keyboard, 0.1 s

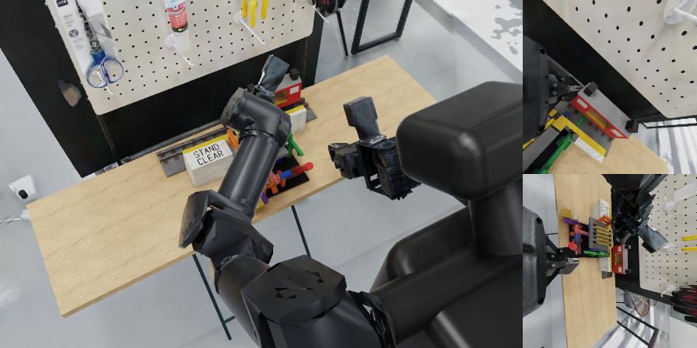R 161 800 606, -34 64 68, 89 0 45, 0. L -43 858 799, -16 65 75, 86 46 -21, 0. Camera 1080, 0 83 56, 100 0 0

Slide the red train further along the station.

L> d1
